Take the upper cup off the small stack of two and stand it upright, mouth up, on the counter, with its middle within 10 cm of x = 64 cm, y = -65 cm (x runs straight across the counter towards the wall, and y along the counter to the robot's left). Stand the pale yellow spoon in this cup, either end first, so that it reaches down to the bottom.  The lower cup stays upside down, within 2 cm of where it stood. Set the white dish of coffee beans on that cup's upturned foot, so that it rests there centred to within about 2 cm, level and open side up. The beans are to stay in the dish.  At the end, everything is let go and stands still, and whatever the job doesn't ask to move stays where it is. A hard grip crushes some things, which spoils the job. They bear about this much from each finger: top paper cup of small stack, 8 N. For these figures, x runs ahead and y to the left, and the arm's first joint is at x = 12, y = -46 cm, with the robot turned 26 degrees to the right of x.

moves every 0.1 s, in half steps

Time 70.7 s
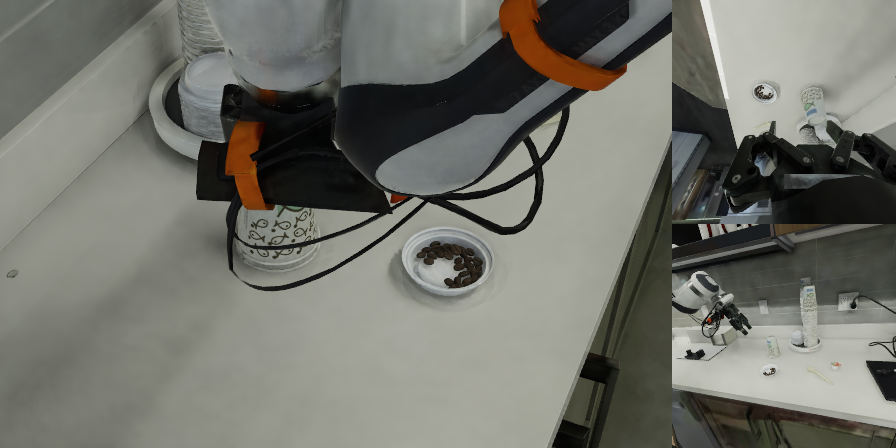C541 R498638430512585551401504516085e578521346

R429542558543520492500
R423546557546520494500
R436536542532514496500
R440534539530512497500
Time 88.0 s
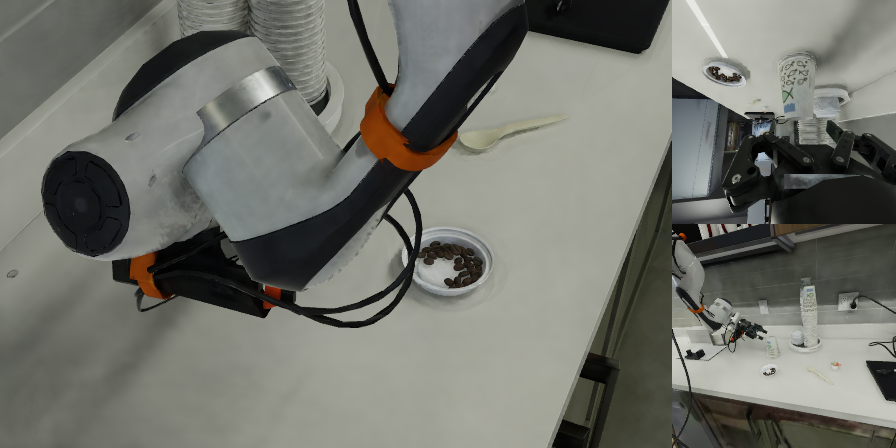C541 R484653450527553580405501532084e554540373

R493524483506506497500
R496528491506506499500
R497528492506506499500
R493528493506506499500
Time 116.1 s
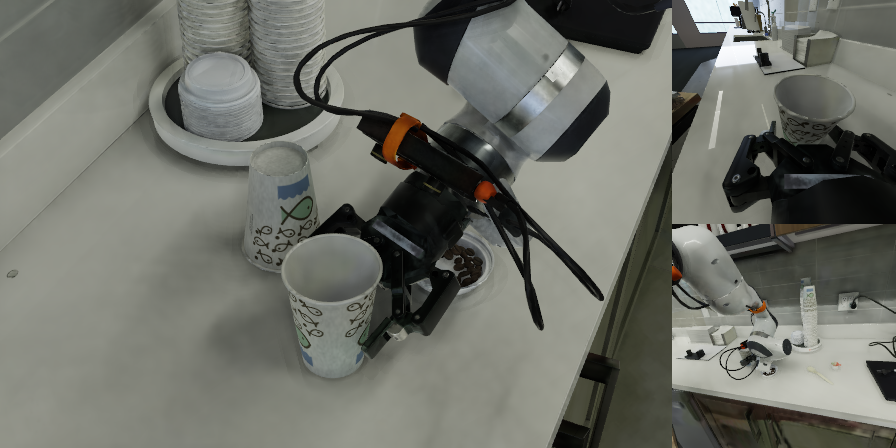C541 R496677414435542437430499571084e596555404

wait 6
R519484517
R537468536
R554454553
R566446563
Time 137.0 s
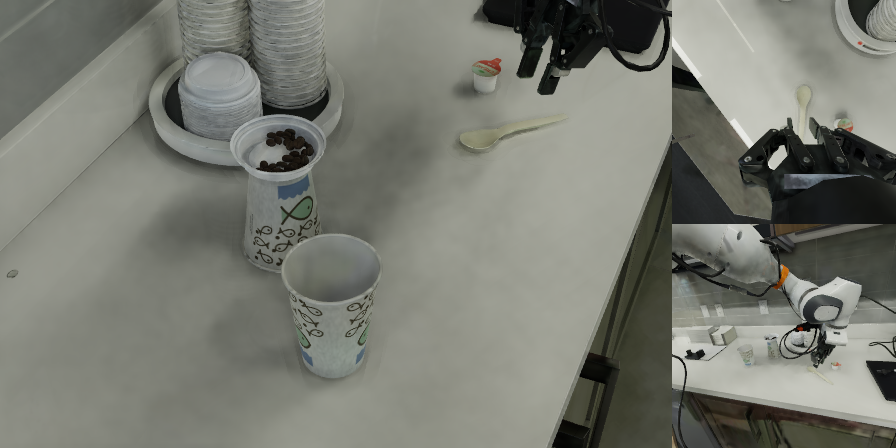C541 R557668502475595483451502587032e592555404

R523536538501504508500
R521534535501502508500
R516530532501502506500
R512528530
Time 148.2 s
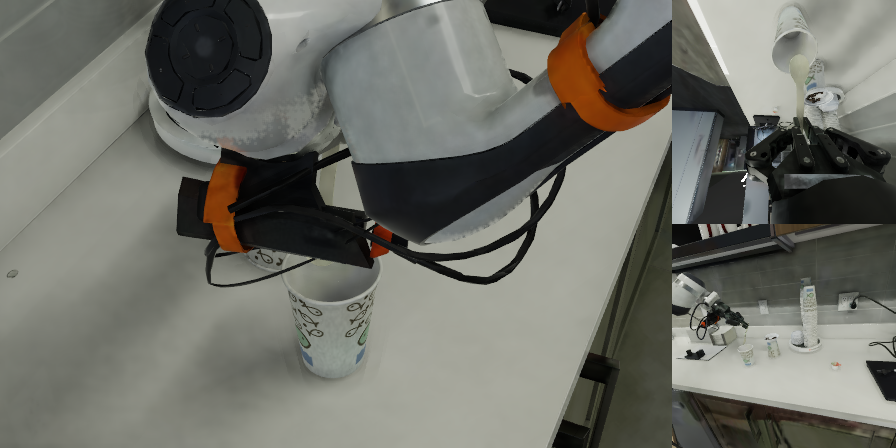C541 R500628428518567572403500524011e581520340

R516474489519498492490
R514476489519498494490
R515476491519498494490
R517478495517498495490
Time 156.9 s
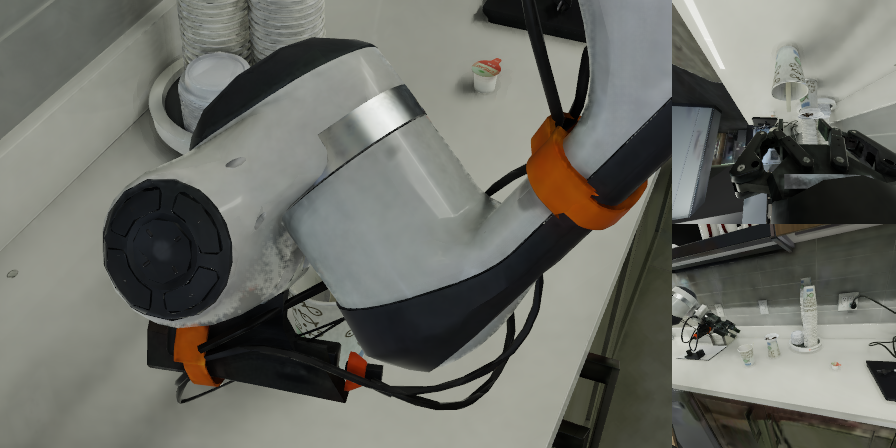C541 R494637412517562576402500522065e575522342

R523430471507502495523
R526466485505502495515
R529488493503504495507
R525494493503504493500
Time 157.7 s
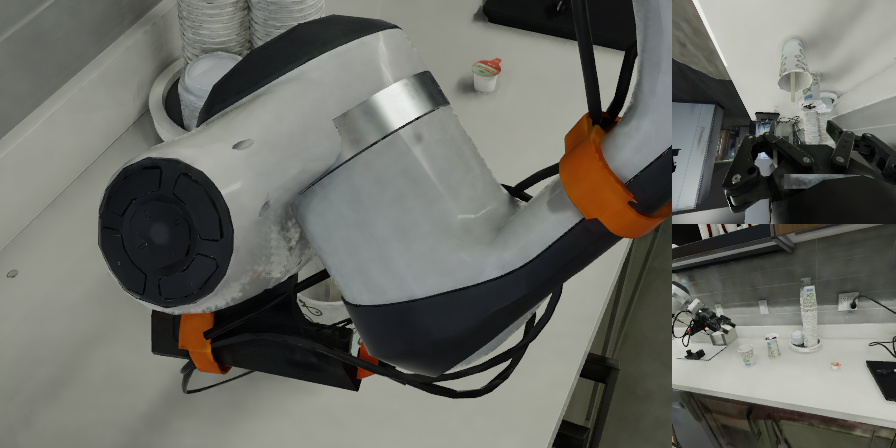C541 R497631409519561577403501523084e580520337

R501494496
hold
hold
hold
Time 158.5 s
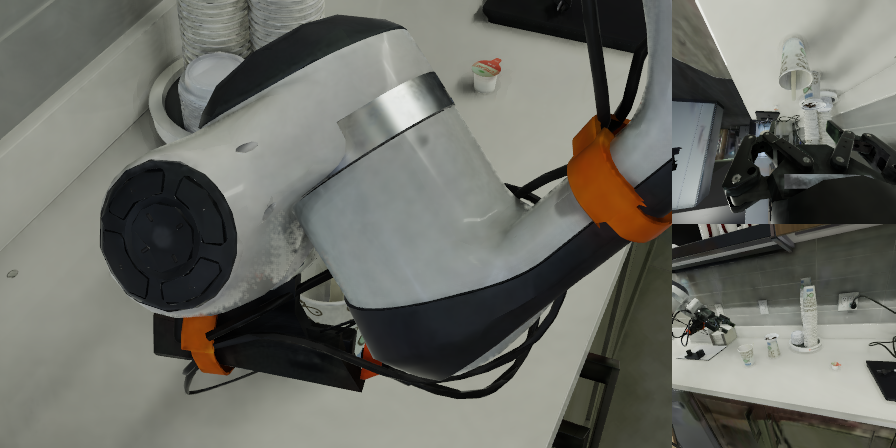C541 R497630409519560578403501523084e581520336

hold
hold
hold
hold
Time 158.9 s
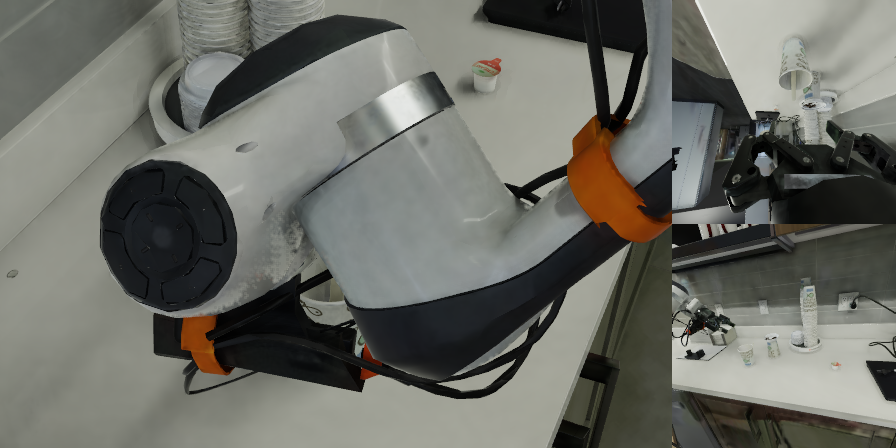C541 R497630409519560578403501523084e581520336

hold
hold
hold
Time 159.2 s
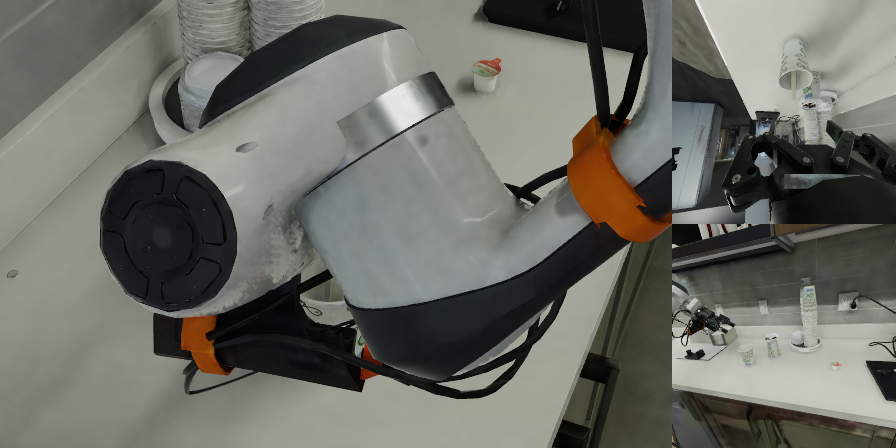C541 R497630409519560578403501523084e581520336

hold
hold
hold
hold
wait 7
done
